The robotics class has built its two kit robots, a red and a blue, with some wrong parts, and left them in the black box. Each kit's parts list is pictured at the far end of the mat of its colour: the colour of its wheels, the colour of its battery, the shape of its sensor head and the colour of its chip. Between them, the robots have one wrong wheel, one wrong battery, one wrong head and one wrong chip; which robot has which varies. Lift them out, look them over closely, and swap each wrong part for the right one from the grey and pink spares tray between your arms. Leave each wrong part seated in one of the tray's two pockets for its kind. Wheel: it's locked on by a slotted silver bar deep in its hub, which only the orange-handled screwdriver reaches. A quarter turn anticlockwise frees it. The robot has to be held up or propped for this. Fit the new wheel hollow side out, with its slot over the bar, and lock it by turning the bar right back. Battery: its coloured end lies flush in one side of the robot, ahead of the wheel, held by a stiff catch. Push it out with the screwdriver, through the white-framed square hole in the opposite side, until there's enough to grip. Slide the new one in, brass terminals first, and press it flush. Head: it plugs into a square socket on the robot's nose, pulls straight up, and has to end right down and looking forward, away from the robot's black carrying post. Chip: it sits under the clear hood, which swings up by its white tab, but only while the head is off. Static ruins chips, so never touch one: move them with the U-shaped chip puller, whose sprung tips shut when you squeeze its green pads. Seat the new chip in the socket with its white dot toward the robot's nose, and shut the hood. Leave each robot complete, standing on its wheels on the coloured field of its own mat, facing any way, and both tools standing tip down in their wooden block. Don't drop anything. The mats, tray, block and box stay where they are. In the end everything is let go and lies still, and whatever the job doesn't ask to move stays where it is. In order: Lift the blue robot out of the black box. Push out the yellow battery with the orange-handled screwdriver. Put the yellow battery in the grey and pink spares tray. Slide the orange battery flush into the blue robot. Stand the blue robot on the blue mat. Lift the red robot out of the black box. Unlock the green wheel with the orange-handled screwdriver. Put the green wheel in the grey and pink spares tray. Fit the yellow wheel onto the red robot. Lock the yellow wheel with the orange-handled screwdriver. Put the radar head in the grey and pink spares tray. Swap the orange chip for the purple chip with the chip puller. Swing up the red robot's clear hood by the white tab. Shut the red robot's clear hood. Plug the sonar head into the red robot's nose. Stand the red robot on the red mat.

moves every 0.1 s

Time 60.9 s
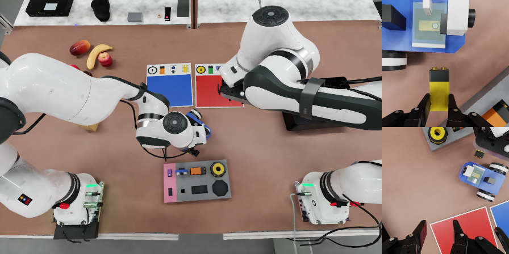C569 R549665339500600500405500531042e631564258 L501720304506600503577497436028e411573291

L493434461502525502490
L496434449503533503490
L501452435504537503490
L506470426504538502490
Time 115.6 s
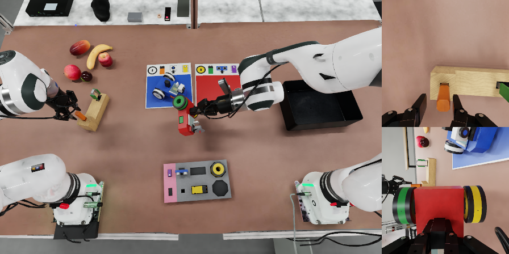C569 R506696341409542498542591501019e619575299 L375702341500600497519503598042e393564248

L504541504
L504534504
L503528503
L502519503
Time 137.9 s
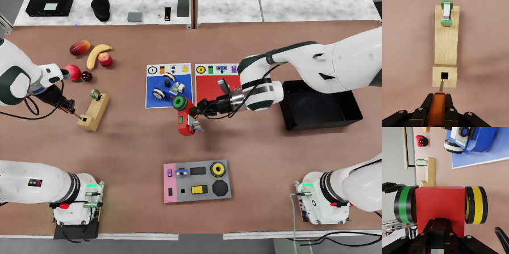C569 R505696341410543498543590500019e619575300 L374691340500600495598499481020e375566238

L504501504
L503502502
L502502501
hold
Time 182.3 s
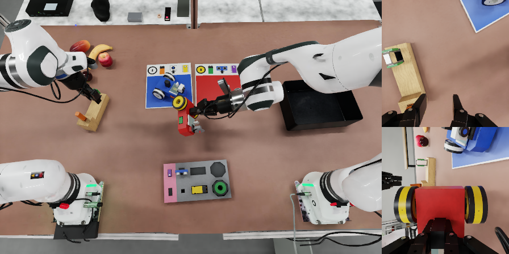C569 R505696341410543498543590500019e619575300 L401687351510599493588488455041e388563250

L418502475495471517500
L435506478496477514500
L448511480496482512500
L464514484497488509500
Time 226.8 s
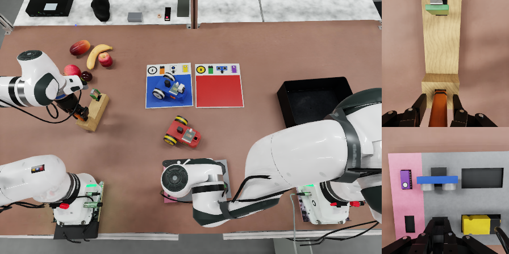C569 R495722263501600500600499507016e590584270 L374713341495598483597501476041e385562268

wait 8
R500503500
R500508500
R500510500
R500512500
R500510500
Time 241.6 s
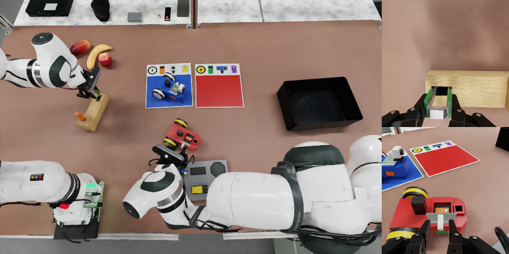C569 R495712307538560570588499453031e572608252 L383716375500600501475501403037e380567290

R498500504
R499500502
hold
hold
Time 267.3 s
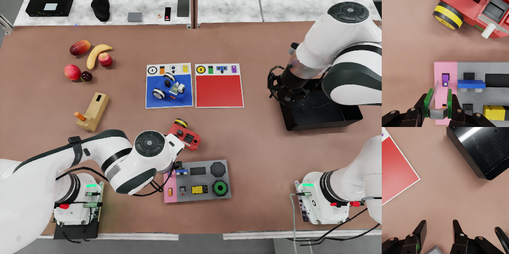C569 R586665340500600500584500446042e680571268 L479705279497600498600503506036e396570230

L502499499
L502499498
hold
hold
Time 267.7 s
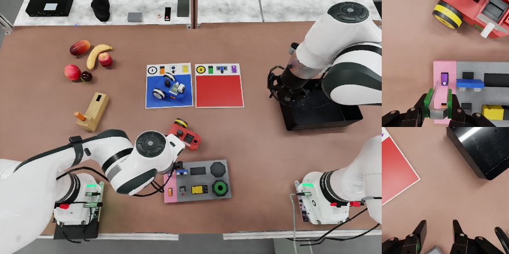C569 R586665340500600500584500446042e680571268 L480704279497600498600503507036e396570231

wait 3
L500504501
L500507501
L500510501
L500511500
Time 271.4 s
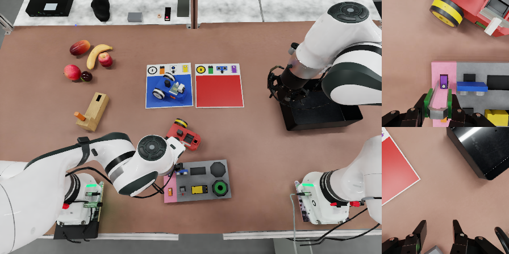C569 R586665340500600500584500446042e680571268 L480710279497600498600503506036e399569235

L500502502
L501501502
L501501502
L501501502
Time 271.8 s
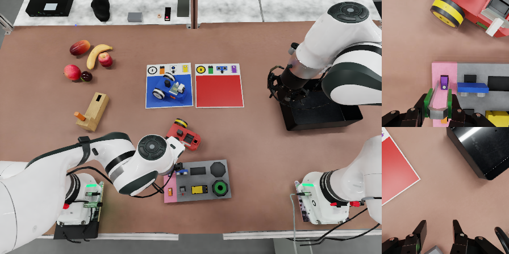C569 R586665340500600500584500446042e680571268 L479710279497600498600503507036e400569235

hold
L502499500
L502499499
L502498499
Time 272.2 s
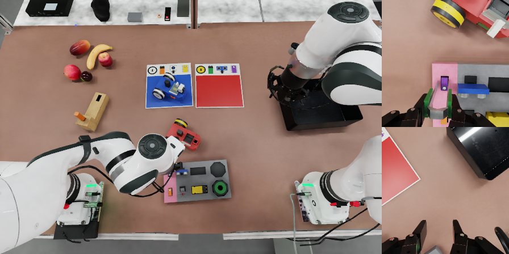C569 R586665340500600500584500446042e680571268 L479711279497600498600504507036e400569236

L502499499
hold
hold
hold
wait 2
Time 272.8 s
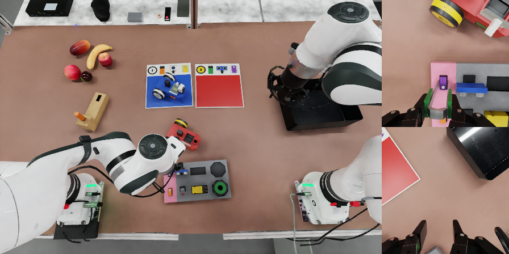C569 R586665340500600500584500446042e680571268 L480710279497600498600503507036e400569236

L499500500500500500483
L499500500500500500483
L499500500500500500484
L499500500500500500492
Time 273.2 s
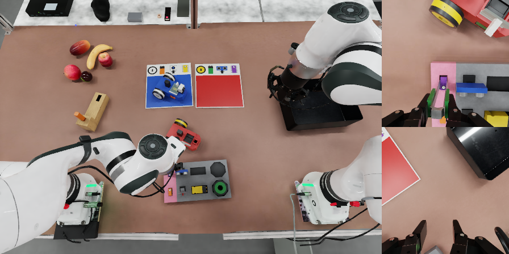C569 R586665340500600500584500446042e680571268 L480710279497600498600503507028e400569236

L499500500500500500492
L499500500500500500492
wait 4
L499496500
L499493500
L499486500
L499481500
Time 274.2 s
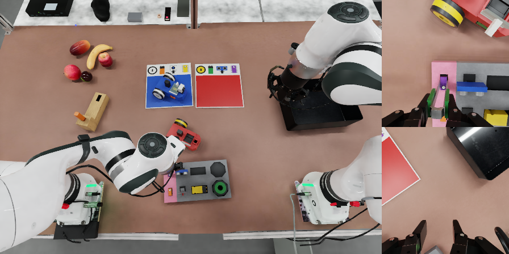C569 R586665340500600500584500446042e680571268 L480709279497600496600503508028e399568236

L500474500
L501469502
L503456507504497500490
L504444512505493500490
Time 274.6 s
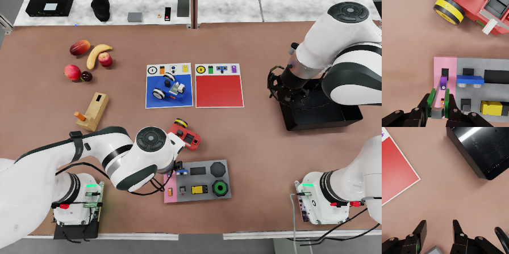C569 R586665340500600500584500446042e680571268 L480702278497600493599504510028e395568233

L507427518506486500490
L509415521506481500490
L511409524506477500490
L512407525506475500490
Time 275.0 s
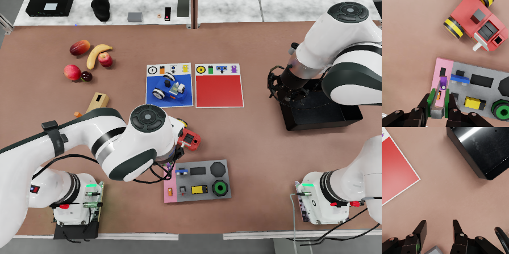C569 R586665340500600500584500446042e680571268 L483680284497600494596504529028e391571226

L517415533505473500490
L522424542504472500490
L530455555503471500490
L535482564501471500490
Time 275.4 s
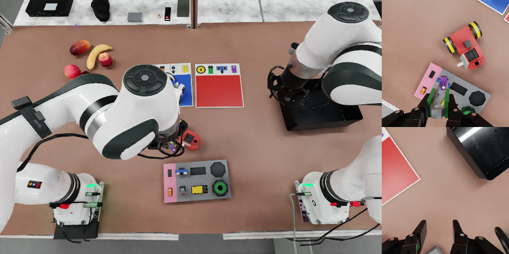C569 R586665340500600500584500446042e680571268 L489660298499600500582501557028e395572226

L536521557499472500490
L537548548497473499490
L533563534496475498490
L528566523496477498490
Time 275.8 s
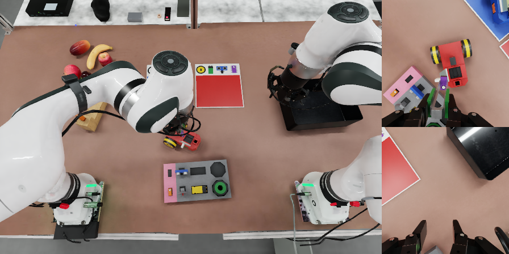C569 R586665340500600500584500446042e680571268 L496674314498600499562502578028e409570239

L523557515497482498490
L518549512499485498490e532511517
L514540508500489499490e530514504
L513536504500492499490
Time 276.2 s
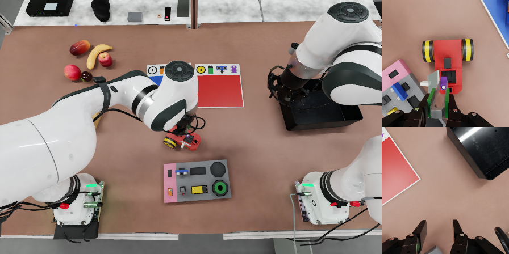C569 R586665340500600500584500446042e680571268 L499689317500600496550504587028e416571248

L510530503501495499490
L508527504502497500490
L506520504503498500490
L505514504503499500490
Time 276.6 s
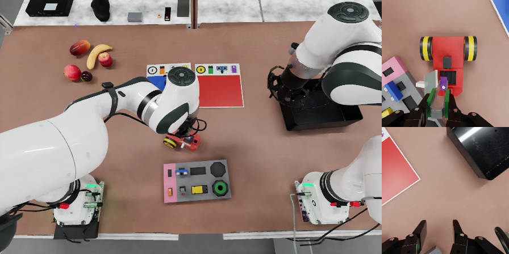C569 R586665340500600500584500446042e680571268 L501695317500600495547504588028e420573249

L505510504503499500490
L504507503
L504507503
L505507503
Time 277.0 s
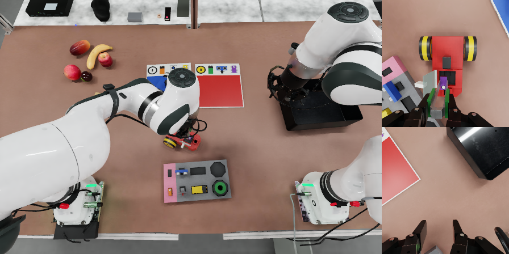C569 R586665340500600500584500446042e680571268 L501695317500600496546504589028e421574248

L504506503
L502505503
L501503503
L501500502
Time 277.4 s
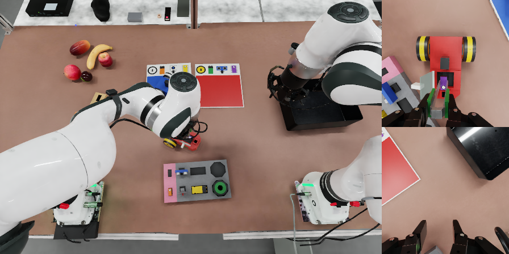C569 R586665340500600500584500446042e680571268 L501697318500600498546502589028e423576246

L502498501
L502496500
L502497499
L501498498
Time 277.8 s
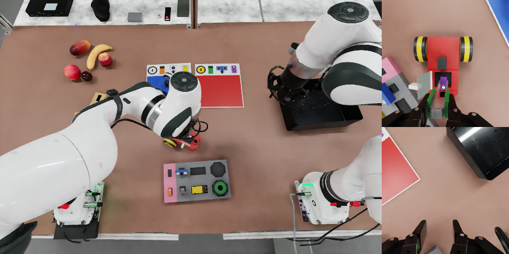C569 R586665340500600500584500446042e680571268 L502697319500600499546501589028e424576245

L500499497
L499499496
L499499496
L499499496
L499504496
L499508495
L499512496
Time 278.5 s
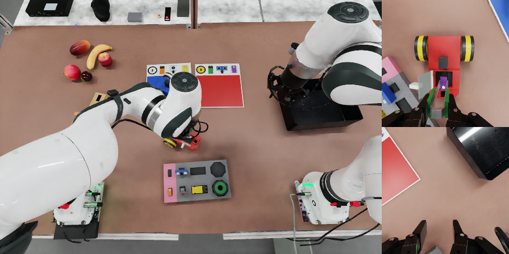C569 R586665340500600500584500446042e680571268 L502698318500600498546502589028e424576246

L499514498
L498515501
L498515503
L498512504
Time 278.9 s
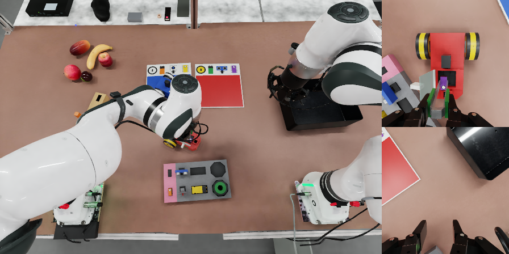C569 R586665340500600500584500446042e680571268 L502701317500600495546504589028e425577247

L498509505
L498507505
L498505506
L498505506
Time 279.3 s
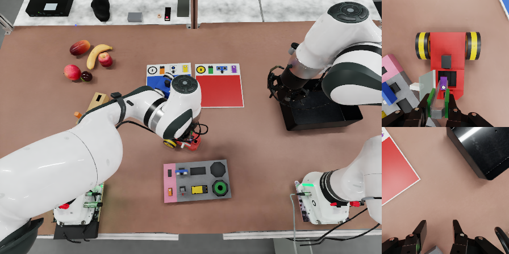C569 R586665340500600500584500446042e680571268 L502702317500600495546504589028e426577247

L498505506
L498505505
L498504503
L499503502
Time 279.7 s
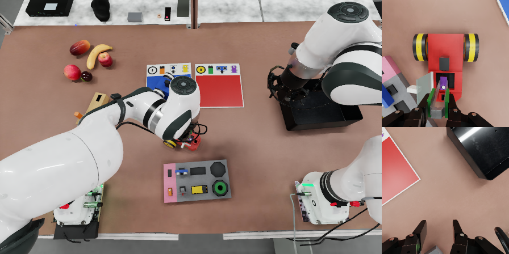C569 R586665340500600500584500446042e680571268 L502703318500600497546503589028e426577247

hold
hold
hold
hold
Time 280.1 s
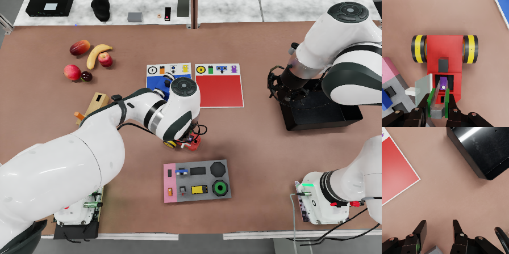C569 R586665340500600500584500446042e680571268 L501703318500600498546502589028e426578246

L501498499
L501498499
L501498499
L501498499
L501498499
L501498500
L500498500
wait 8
L499501499
L500503499
L500504499
L500504499
L500505499
L500506499
L499506499
L499507499
L499508500
L499509500
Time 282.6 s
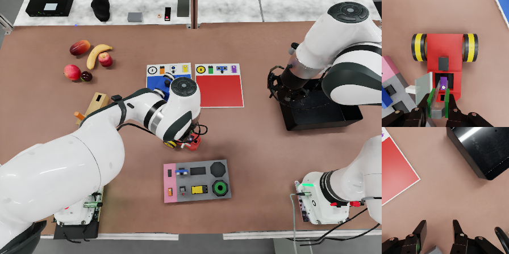C569 R586665340500600500584500446042e680571268 L502703318500600498546502589028e426578246

L499509500
L499510501
L499510502
L499509503
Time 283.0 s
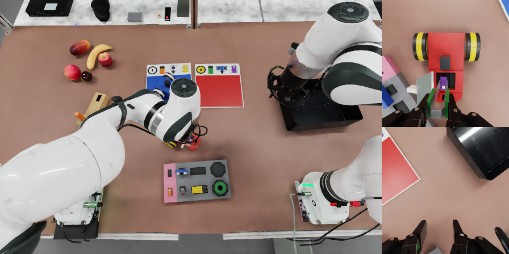C569 R586665340500600500584500446042e680571268 L502704317500600497546503589028e426578246

L499508504
L499508504
L499508504
L500507504
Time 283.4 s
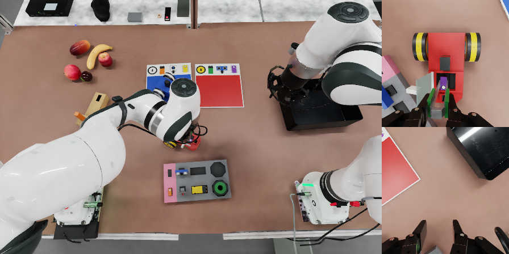C569 R586665340500600500584500446042e680571268 L502704317501600496546503589028e427578246

L500506503
L499506503
L499506503
L499506503
L499506503
L499506503
L499506503
L499506503
L499506503
L499506503
L499503503
L499500503
L499498503
L499495503
L499492503
L499489503
L499485503
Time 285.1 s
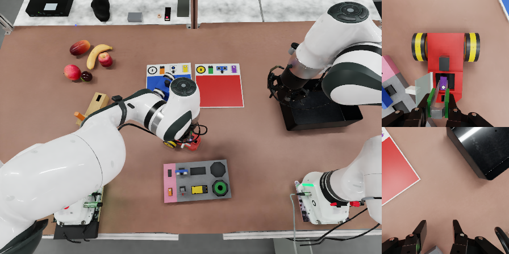C569 R586665340500600500584500446042e680571268 L502704318501600496546503589028e427578246

L499482502
L499484500
L498486499
L497493498
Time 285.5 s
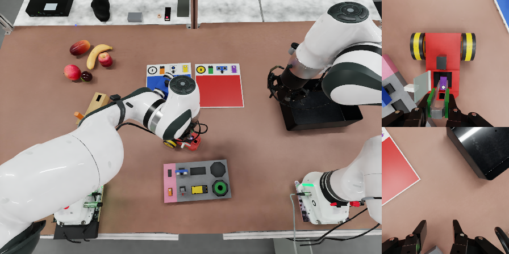C569 R586665340500600500584500446042e680571268 L503702319502600498546501589028e426578246

L497498498
L497501498
L496504498
L496504499
L497503500
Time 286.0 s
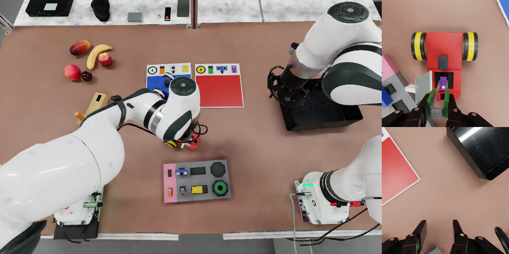C569 R586665340500600500584500446042e680571268 L502703318501600497546502589028e426578246

L497501501
L498499501
L498499501
L498499501
L498499501
L498499501
L498499501
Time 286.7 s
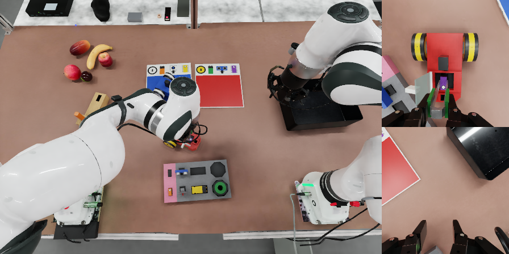C569 R586665340500600500584500446042e680571268 L502703318501600497546502589028e427578246

hold
hold
hold
hold
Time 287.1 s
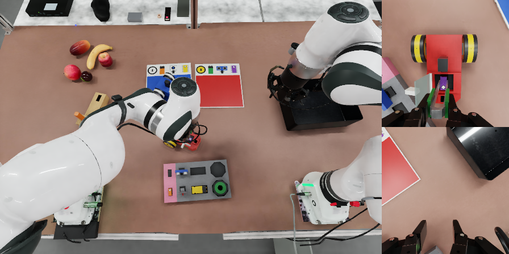C569 R586665340500600500584500446042e680571268 L502703318500600498547502588028e427578246

hold
L501500499
L501502499
L501503499
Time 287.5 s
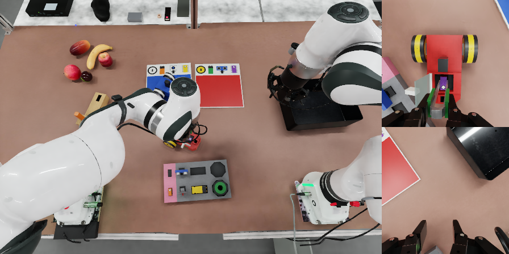C569 R586665340500600500584500446042e680571268 L501704318500600498546502589028e427578246

L501503499
L501504500
L501504501
L501505501
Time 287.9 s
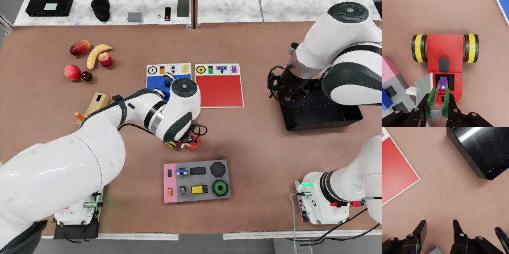C569 R586665340500600500584500446042e680571268 L502704318500600498546502589028e427578246

L501505501
L501506501
L501506502
L501506502
L501506502
L501506502
L501506502
L501505502
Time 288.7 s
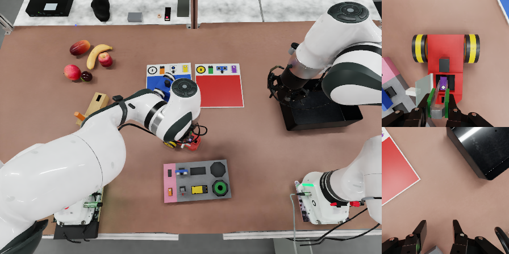C569 R586665340500600500584500446042e680571268 L501704318499600497546503589028e427578246

L501505502
L501505502
L501505501
L501505501
L501505501
L501505501
L501505501
L501505501
L501505501
L501505501
L501503501
L501500501
L501497501
L501495501
L501492501
L501488501
L501485501
L501482501
L500484499
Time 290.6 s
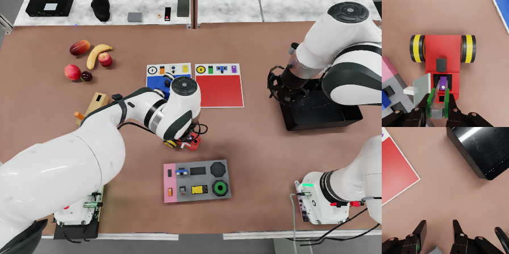C569 R586665340500600500584500446042e680571268 L502703319500600498546501589028e427578246

L499486497
L499493495
L498498495
L498502495
L498505495
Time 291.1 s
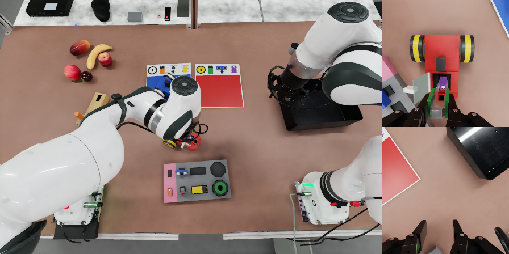C569 R586665340500600500584500446042e680571268 L502702319500600499546501589028e426578246

L498505496
L499503497
hold
hold
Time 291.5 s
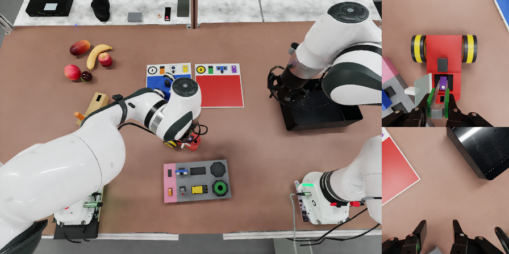C569 R586665340500600500584500446042e680571268 L502703318499600498546502589028e427578246

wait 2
L500501499
L500502499
L500503499
L501504499
L501504499
L502504499
L502504499
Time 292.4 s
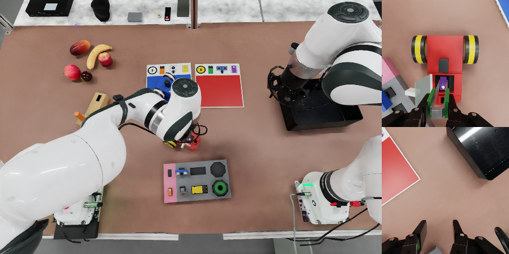C569 R586665340500600500584500446042e680571268 L501704318499600498546503589028e427578246

L502504500
L502504500
L502505500
L502505500
L502505500
L502505500
L502505500
L502505500
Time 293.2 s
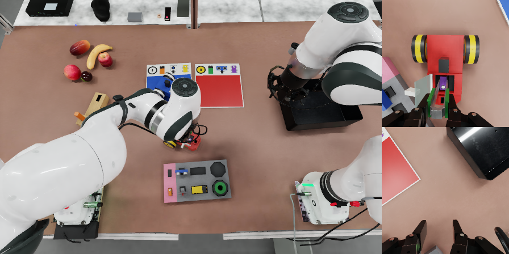C569 R586665340500600500584500446042e680571268 L501704318499600497545503589028e427578246

L502505500
L502505500
L502505500
L502505500
L502505500
L501505500
L501505500
L501505500
L501505500
L501505500
L501504500
L502502500
L502502500
L503502500
L503502500
L504503500
L503503500
L503504500
L502504500
L501505500
L501505500
L501505500
L501505500
L501505500
L501505500
L501505500
L501505500
L500505500
L500505501
L500505501
L500505501
L500505501
L500505501
L500505501
L500505501
L500502501
L500500501
L500497501
L500495501
L500491501
L500488501
L500484501
L501481500
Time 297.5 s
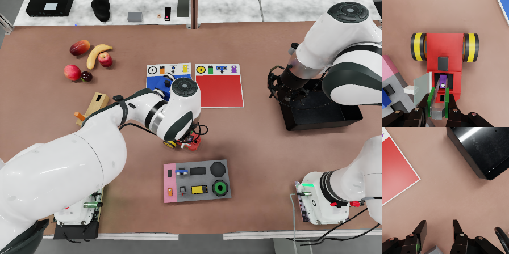C569 R586665340500600500584500446042e680571268 L502704318501600497545502589028e427578246

L500482500
L499485498
L498491498
L497496498
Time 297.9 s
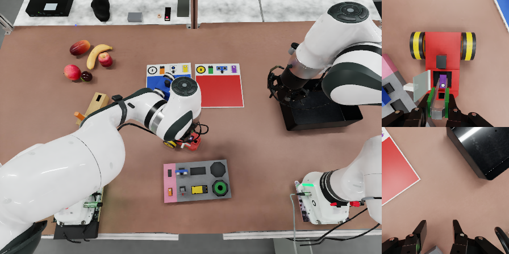C569 R586665340500600500584500446042e680571268 L503703318501600498545501589028e427578246

L497499498
L497503498
L497502498
L497501500
L498499501
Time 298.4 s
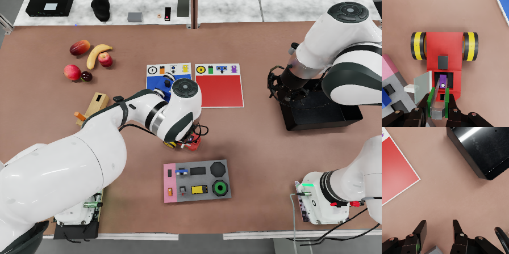C569 R586665340500600500584500446042e680571268 L503704318500600498546502589028e427578246

L499497501
L499497501
L499497500
L499497500
L499497500
L499497500
L499497500
L499497500
L499497500
L500497499
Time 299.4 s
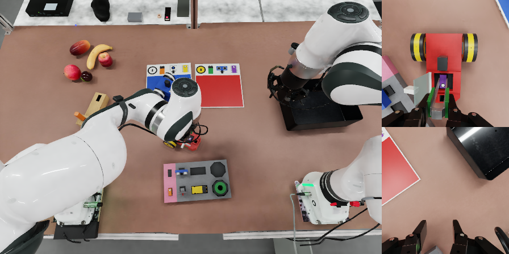C569 R586665340500600500584500446042e680571268 L502704318500600498546502589028e427578246

L501497499
L501498498
L500499499
hold
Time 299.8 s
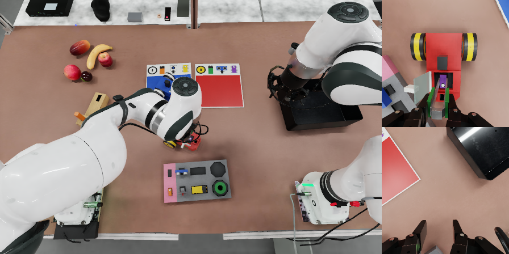C569 R586665340500600500584500446042e680571268 L503703318500600498546502589028e427578246

hold
hold
L500499498
L502499498
L502499498
L502499498
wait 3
L500501499
L500503499
L500503500
L500504500
L500504500
L500505500
L500506500
L500506500
L500507500
L500508500
L500509500
